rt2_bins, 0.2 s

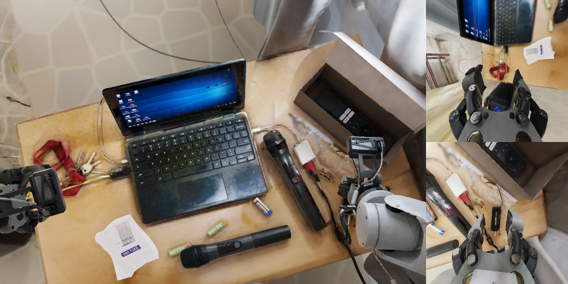R 293 -380 73, 44 -18 -88, -31 -95 4, 47. L 412 215 276, 32 -53 -79, -93 0 -38, 62. Camera 212 -29 1104, 24 -7 -97, -27 -96 0

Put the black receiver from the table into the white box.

0 127 127 125 130 128 120 154 128 128 128 128 128 128 124
